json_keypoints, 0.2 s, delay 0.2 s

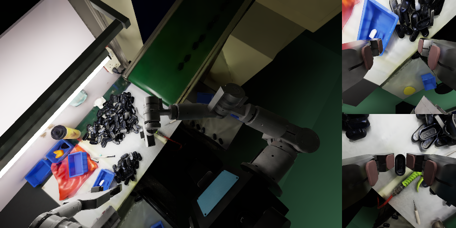R 537 96 42, 13 19 -97, 83 -56 0, 28. L 440 453 113, -8 0 -100, -63 -77 5, 102. Camera 383 5 1037, 14 -15 -98, -70 -72 1
{"right": {"points": [521.6, 72.3, 158.9, 517.3, 108.9, 42.3, 557.0, 82.2, 42.2]}, "left": {"points": [450.5, 452.4, 232.5, 401.8, 405.6, 116.1, 479.1, 499.8, 109.8]}}

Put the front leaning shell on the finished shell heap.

{"right": {"points": [522.3, 72.2, 173.4, 518.2, 108.6, 56.7, 557.6, 82.4, 56.8]}, "left": {"points": [450.4, 452.4, 232.5, 401.7, 405.6, 116.0, 479.1, 499.7, 109.8]}}
